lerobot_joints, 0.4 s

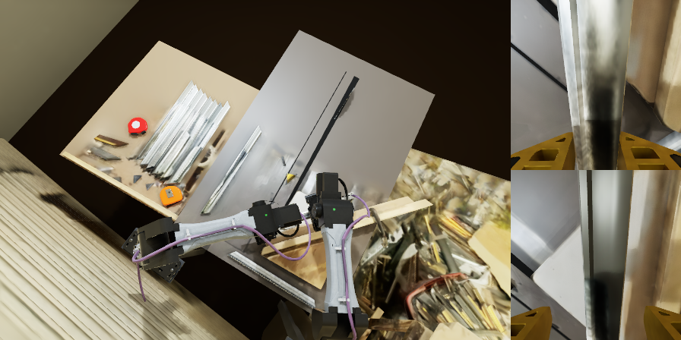R joints 31 134 127 -77 3 72, 416 -70 103, 12 1 -99, -65 -75 -9, 56. L joints -43 115 91 -64 2 -2, 281 45 77, 0 -5 -100, -66 -75 3, 22. Camera 225 40 1017, 21 14 -97, 55 -83 0
{"right_j1.pos": 30.9, "right_j2.pos": 133.7, "right_j3.pos": 126.8, "right_j4.pos": -76.6, "right_j5.pos": 3.3, "right_j6.pos": 72.1, "right_grip.pos": 61, "left_j1.pos": -42.5, "left_j2.pos": 114.6, "left_j3.pos": 90.8, "left_j4.pos": -64.2, "left_j5.pos": 1.8, "left_j6.pos": -1.5, "left_grip.pos": 23}

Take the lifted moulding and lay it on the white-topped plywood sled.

{"right_j1.pos": 31.0, "right_j2.pos": 134.7, "right_j3.pos": 127.0, "right_j4.pos": -77.0, "right_j5.pos": 4.4, "right_j6.pos": 72.1, "right_grip.pos": 61, "left_j1.pos": -42.9, "left_j2.pos": 118.3, "left_j3.pos": 93.1, "left_j4.pos": -65.8, "left_j5.pos": -0.1, "left_j6.pos": -2.3, "left_grip.pos": 0}
